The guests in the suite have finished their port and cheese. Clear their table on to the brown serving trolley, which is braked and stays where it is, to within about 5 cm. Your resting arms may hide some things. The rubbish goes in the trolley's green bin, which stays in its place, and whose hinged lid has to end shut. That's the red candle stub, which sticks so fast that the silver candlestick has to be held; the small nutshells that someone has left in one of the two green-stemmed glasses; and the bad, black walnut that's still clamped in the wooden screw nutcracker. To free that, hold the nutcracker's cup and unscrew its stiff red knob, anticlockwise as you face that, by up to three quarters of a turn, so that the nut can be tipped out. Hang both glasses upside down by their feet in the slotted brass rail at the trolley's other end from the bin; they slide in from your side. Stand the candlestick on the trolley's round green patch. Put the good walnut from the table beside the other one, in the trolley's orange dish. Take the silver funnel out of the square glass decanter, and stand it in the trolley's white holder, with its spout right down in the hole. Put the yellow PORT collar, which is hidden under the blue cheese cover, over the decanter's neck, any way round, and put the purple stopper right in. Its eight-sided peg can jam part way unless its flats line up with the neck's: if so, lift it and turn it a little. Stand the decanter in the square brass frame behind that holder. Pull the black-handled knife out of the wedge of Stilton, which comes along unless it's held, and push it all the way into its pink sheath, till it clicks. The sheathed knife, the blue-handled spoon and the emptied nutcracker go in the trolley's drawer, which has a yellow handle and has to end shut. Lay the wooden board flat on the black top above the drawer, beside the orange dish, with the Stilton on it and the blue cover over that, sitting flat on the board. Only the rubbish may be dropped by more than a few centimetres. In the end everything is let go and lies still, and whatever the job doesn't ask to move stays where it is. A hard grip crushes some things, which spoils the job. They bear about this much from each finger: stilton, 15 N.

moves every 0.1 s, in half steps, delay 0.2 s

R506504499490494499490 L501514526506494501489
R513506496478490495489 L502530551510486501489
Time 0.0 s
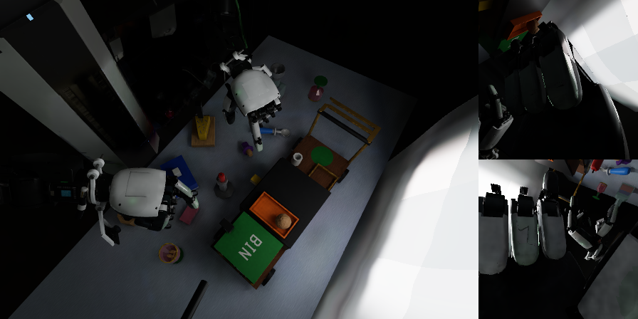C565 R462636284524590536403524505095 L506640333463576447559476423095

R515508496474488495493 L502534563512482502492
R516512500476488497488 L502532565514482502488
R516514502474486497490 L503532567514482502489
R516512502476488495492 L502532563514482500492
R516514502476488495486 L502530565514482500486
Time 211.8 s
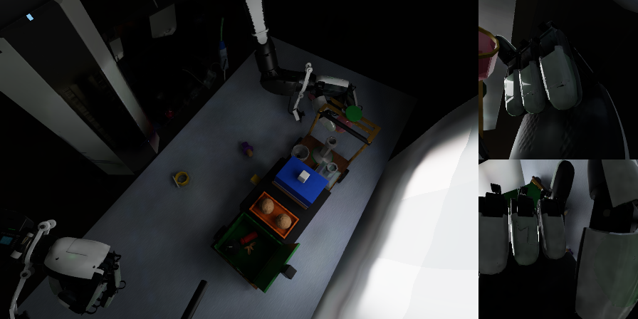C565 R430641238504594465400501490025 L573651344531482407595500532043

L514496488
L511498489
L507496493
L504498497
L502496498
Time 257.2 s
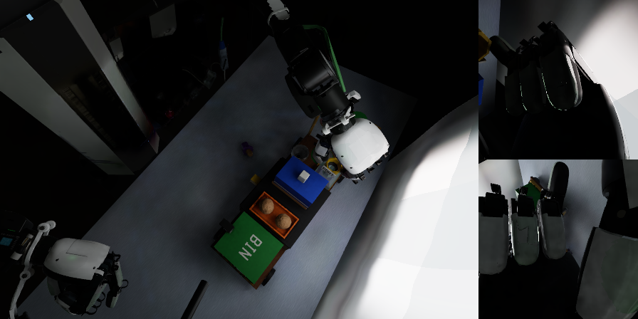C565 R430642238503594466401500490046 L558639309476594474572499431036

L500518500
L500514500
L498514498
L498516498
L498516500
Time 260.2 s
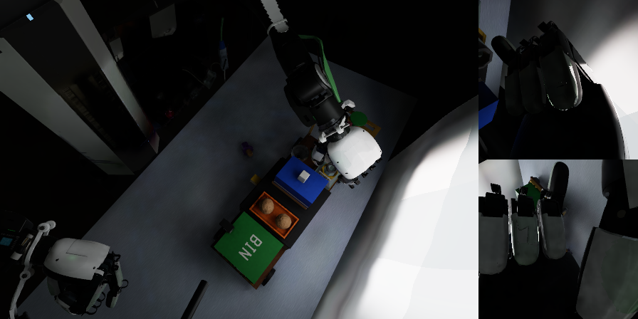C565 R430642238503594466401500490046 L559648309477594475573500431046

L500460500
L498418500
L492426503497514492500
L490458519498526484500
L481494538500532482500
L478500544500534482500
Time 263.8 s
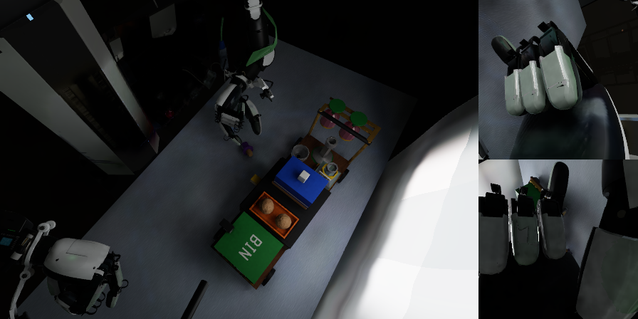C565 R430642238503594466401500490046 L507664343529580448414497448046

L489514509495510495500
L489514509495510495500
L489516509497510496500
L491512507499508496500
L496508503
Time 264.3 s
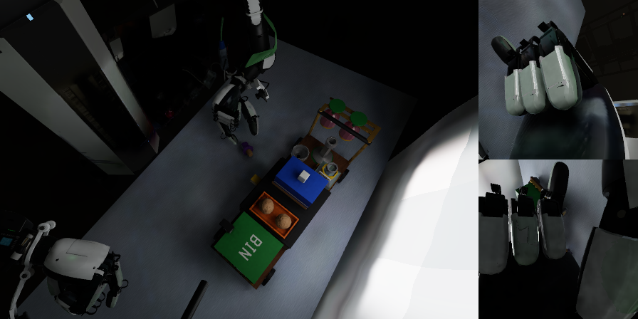C565 R430642238503594466401500490046 L505667345527577442410499457046

L498502502
hold
hold
L503514492
L506524485
L507528481
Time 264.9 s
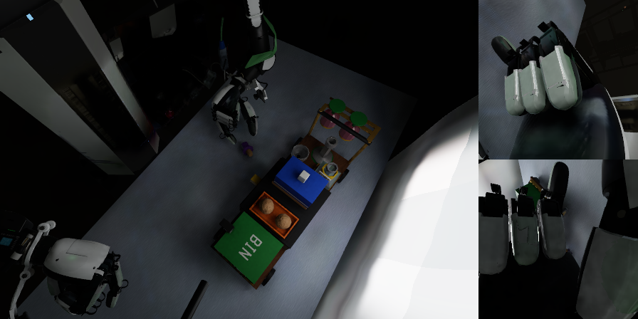C565 R430642238503594466401500490046 L504668345527576441409500458046

L504520484
L502518486
L504516488
L504514486
L504512488
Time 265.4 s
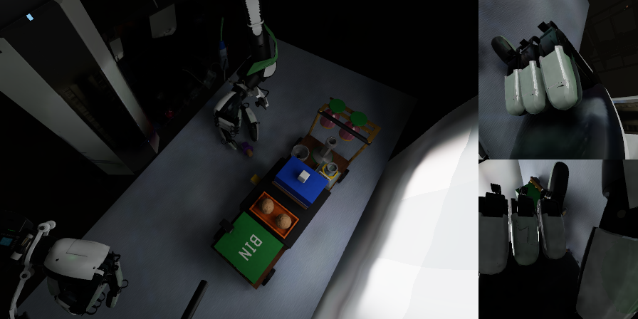C565 R430642238503594466401500490046 L506673342527577442409500458046

L501508490
L503508492
L503510492
L503506492500500502460
L501502494500500502460
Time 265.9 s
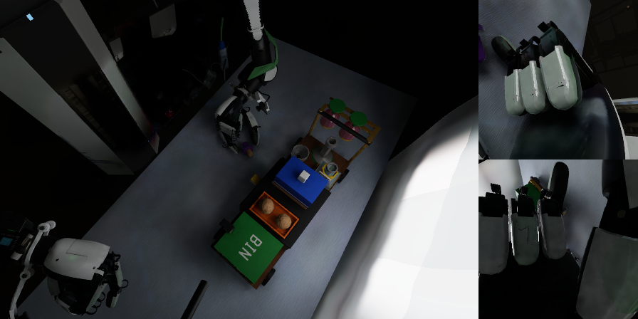C565 R430642238503594466401500490046 L506676341527577442409500458046

L499500496498500500467
L498500498498500500485
L498500498500500500485
L500500498500500500485
hold
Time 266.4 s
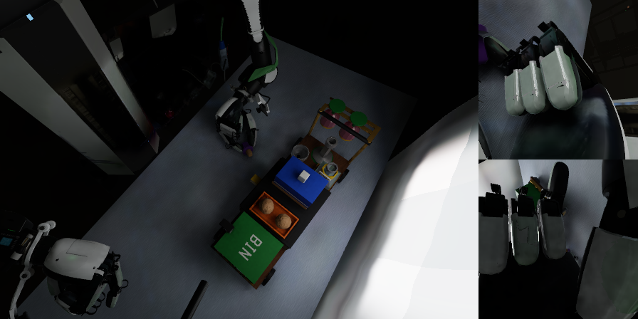C565 R430642238503594466401500490046 L506676340526577442409500459018

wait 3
L500462498500498502490
L502426498
L509420493497486510490
L522436489496472518490
L518454484495466522490
L512458481495468524490
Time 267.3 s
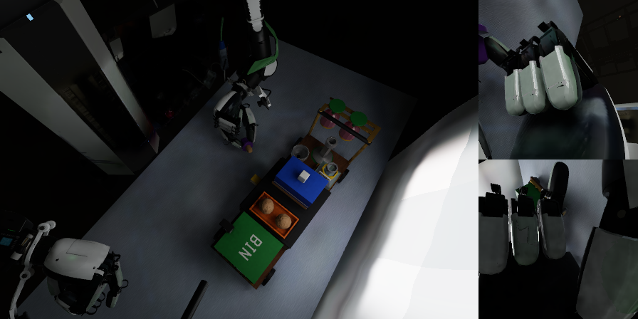C565 R430642238503594466401500490046 L508665339526578443414493450018

L510462481495468524490
L515462480493468523490
L518462482493468523490
L516462482495468524490
L518464482495468524490
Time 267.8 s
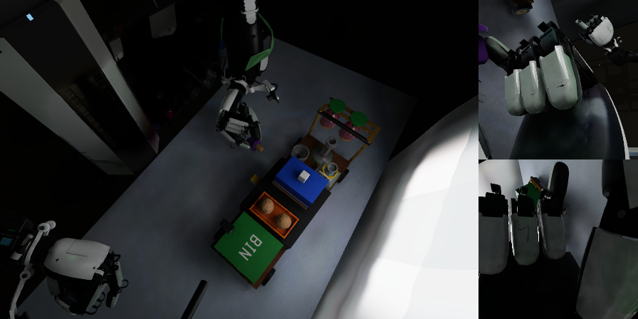C565 R430642238503594466401500490046 L511657333525580446435473429018

L518464482493468523490
L520466484493470525490
L520466486493470525490
L522466487491470523490
L522468487491470525490
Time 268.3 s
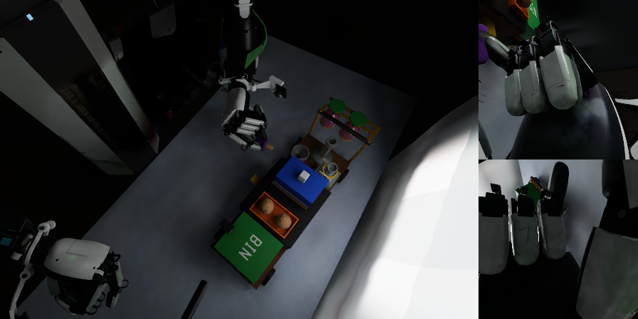C565 R430642238503594466401500490046 L516649329522583449464458417018

L522470489490470527490
L524470489491470525490
L525470491491472525490
L525472491489472525490
L529474494489472525490
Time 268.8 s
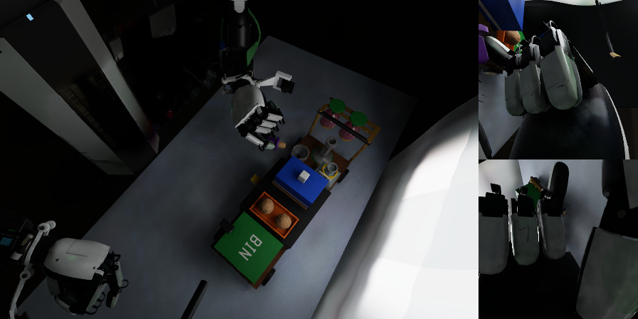C565 R430642238503594466401500490046 L522642326517583447497447415018

L527476493488472527490
L529476494488472527490
L529476492486474526490
L530480490486474526490
L532482490486474526490
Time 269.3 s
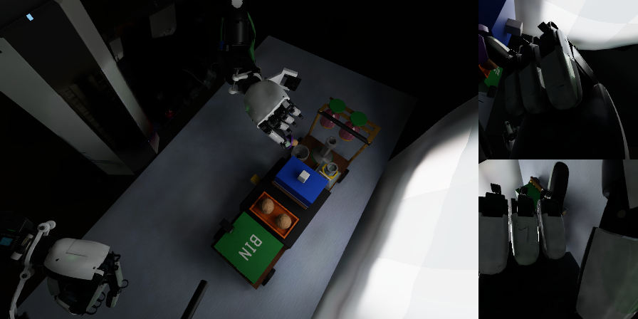C565 R430642238503594466401500490046 L530637324512581443531442424018

L528484483484476528490
L527486479484476528490
L529488478482476528490
L527490477482478528490
L527490477482478528490
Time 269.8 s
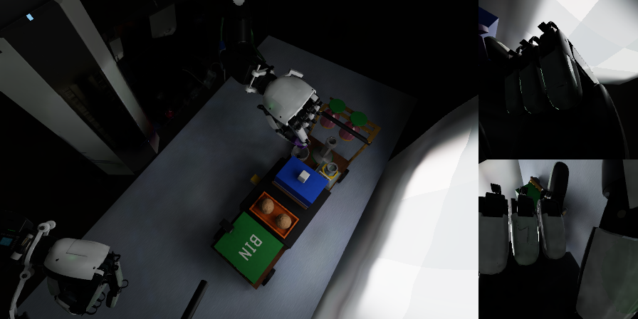C565 R430642238503594466401500490046 L538633322507575435560444442018

L529490478482478530490
L529492478482478530490
L529492478482478528490
L529492478482478528490
L529492478482480530490
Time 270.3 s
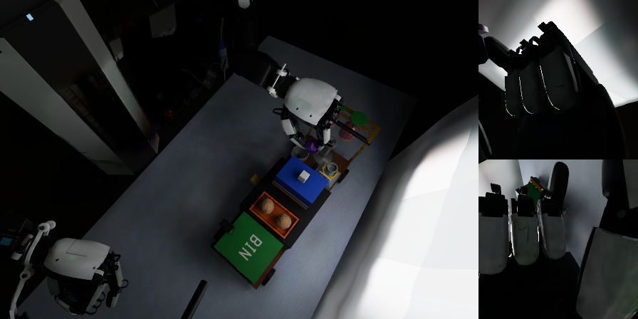C565 R430642238503594466401500490046 L545632317503566425582456464018

L531492480482480530490
L533490482482480528490
L533492482482478528490
L530492484482480528490
L518496486488488517490
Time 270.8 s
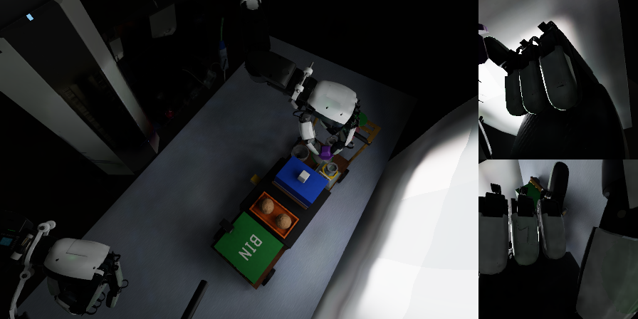C565 R430642238503594466401500490046 L552630313502554416596475487018

L517498490490490515490
L515500490490488519490
L517498490488488519490
L511498493493492509490
L507504495495494507490
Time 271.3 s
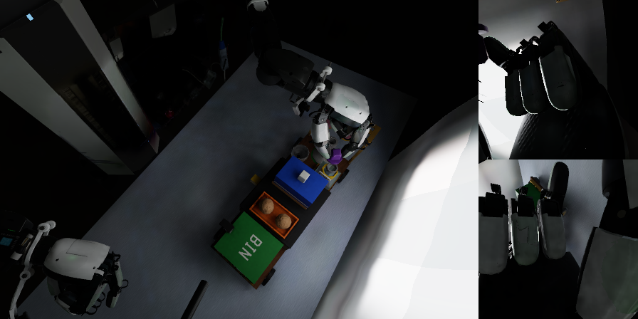C565 R430642238503594466401500490046 L557630311504545411600490499018

L505510495494494511490
L507514495492492513490
L509512495494492511490
L504508497497496506490
L500504498
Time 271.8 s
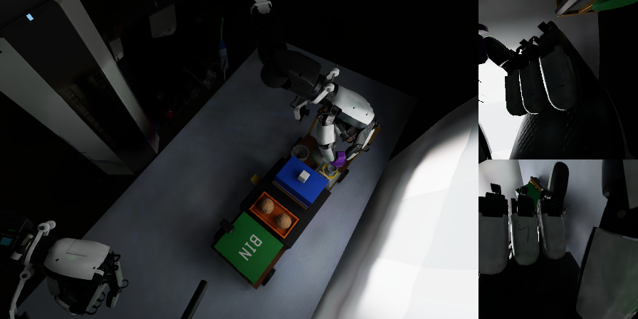C565 R430642238503594466401500490046 L558631310506541409600499506018

hold
hold
hold
L500504500494496501490
L500506500487492504490
L500514502494494503490
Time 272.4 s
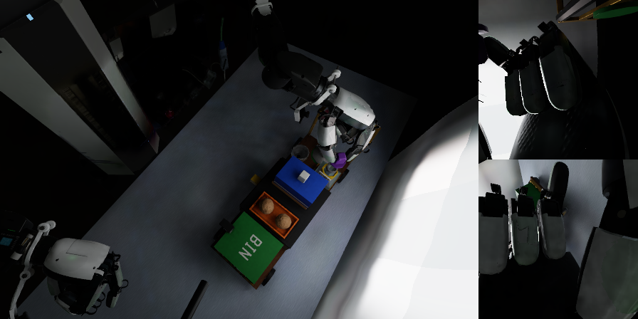C565 R430642238503594466401500490046 L559631309506538408600502508018

L499518504
L498514502
L500516502
L502516500
L500514500
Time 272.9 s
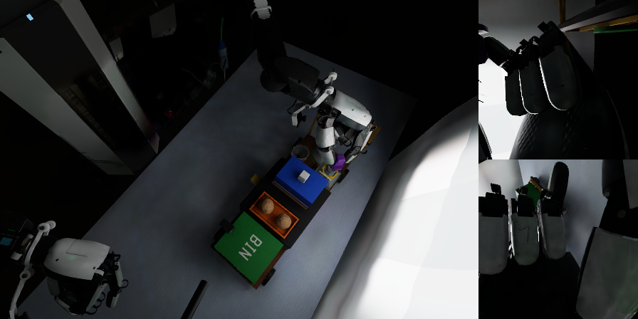C565 R430642238503594466401500490046 L558634309508535407599503510018

L500514500
L500516500
L500516502
L500500500500500500490
L500500500
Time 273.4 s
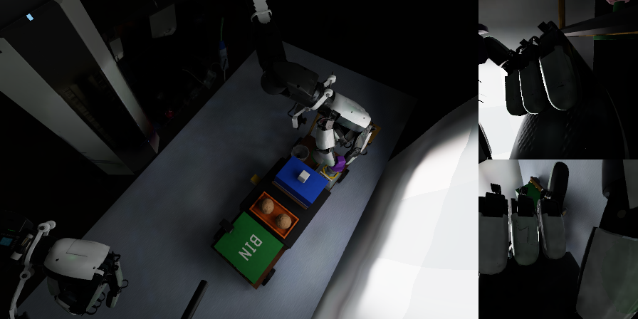C565 R430642238503594466401500490046 L559635309509533406599502510018

hold
hold
L500496500
L500490502
L500492500
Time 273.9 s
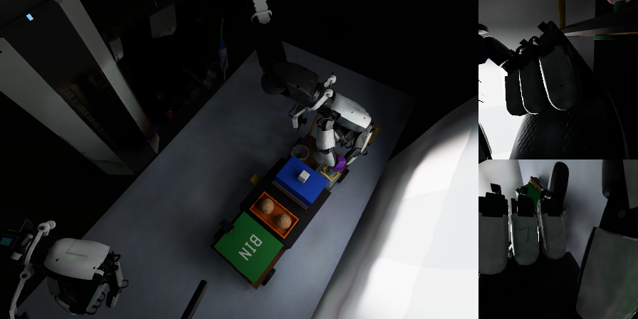C565 R430642238503594466401500490046 L559635309509534406599502510018

L500496500
hold
L500496498
L500496498
hold
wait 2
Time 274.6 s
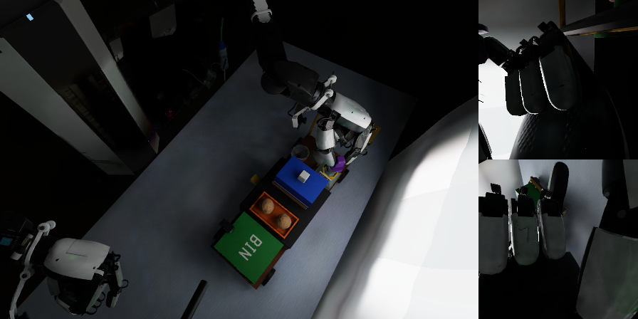C565 R430642238503594466401500490046 L559635309509535407599502510018

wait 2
L495500505502500500490
L493500509506500501490
L497506510
L501510506
L501510504
L501514504
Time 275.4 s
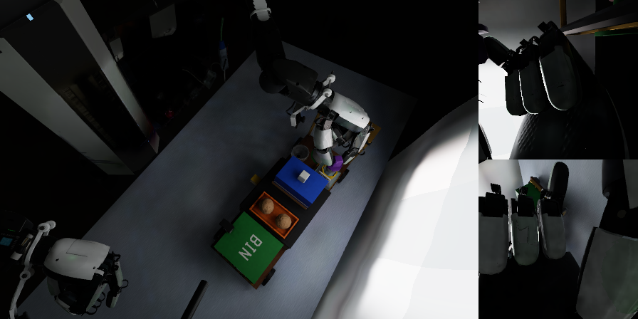C565 R430642238503594466401500490046 L557635309508536407599503510018

L501520504
L503518506
L500516502
L500516502
L500514502
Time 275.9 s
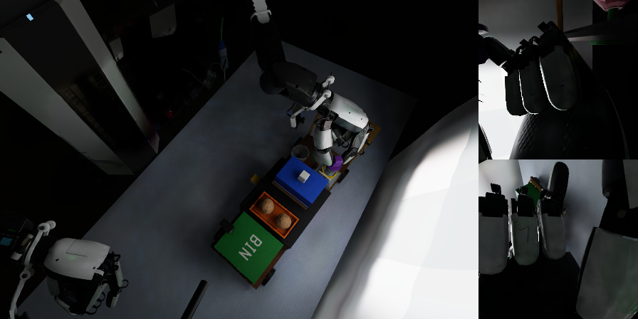C565 R430642238503594466401500490046 L558637310509536407599503510018

L500516502
L502518502
L500516502
L500510502
L500506502
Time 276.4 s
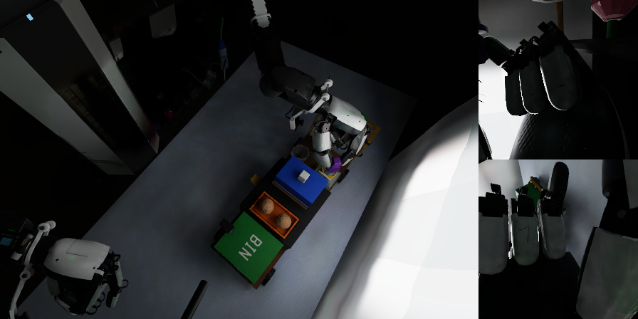C565 R430642238503594466401500490046 L558639310509536407599503511018

L500506502
L500506502
L500506502
L500504502
L500500500
hold
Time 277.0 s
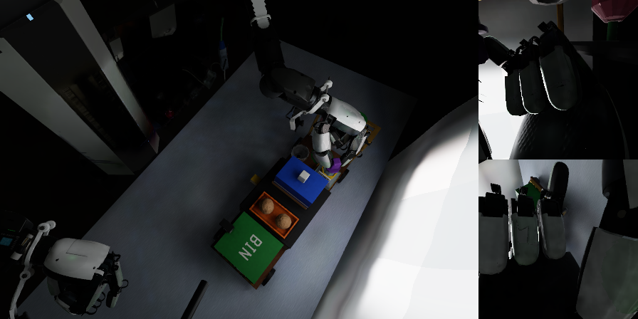C565 R430642238503594466401500490046 L558640310509536407599502510018

hold
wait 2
L500500500500500500523
L500500500500500500523
L500500500500500500518
L500498500498500500511
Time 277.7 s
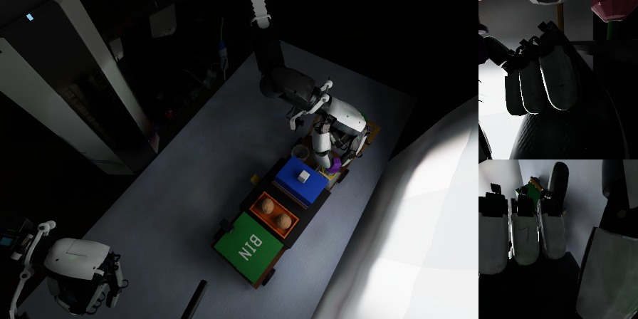C565 R430642238503594466401500490046 L558640310508536407599503510024

L500498500498500500508
L502498500500500500506
L502498500500500500505
L500498500498500500505
L500498500498500500505
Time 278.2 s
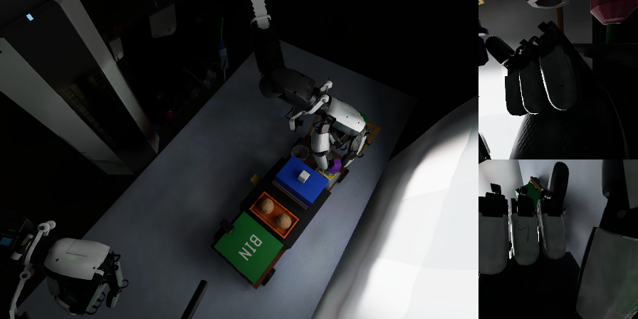C565 R430642238503594466401500490046 L558640310509536407599503510031

L500500500500500500505
L500500500500500500505
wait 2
L499470508
L500440516
L500418534498500500522
L499416552496498498522
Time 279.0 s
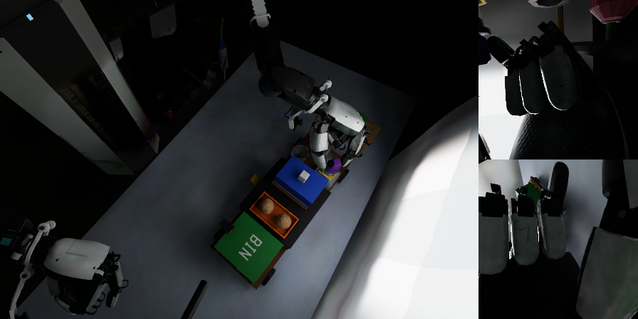C565 R430642238503594466401500490046 L556637311507537408600504509032

L493428572496496499522
L489434583498496500515
L494460560498496500511
L502480531498496500508
L503494508500498500506
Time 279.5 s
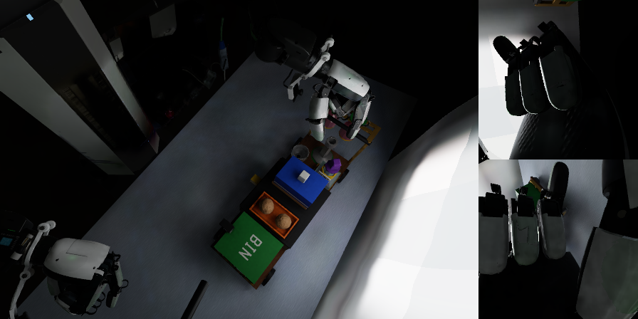C565 R430642238503594466401500490046 L555621324508537407600502510052

L496498498498502500505
hold
hold
hold
hold
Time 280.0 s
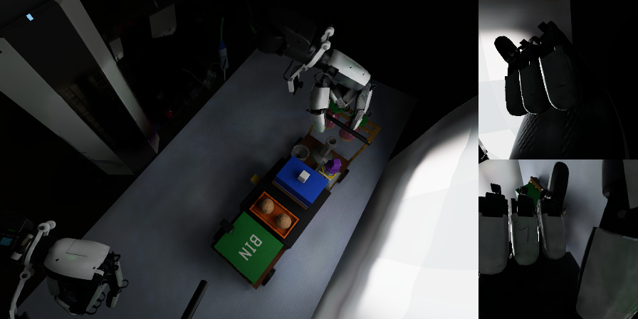C565 R430642238503594466401500490046 L555620325508536407599503510054

hold
hold
hold
hold
hold
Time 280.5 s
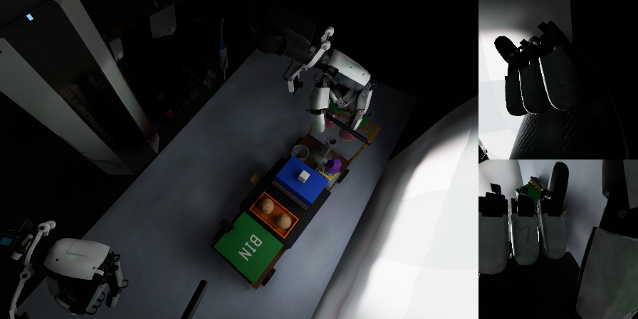C565 R430642238503594466401500490046 L555620325509536407599503510054

hold
hold
hold
hold
hold
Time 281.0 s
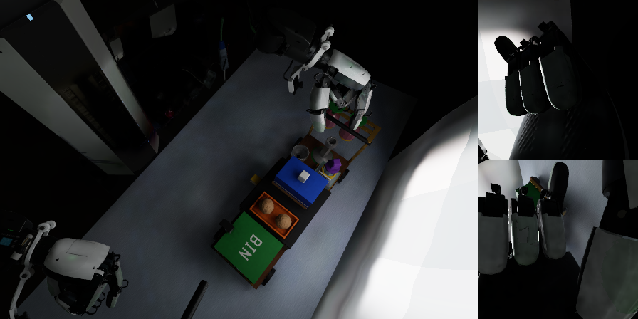C565 R430642238503594466401500490046 L555620325508536407599503510054

done
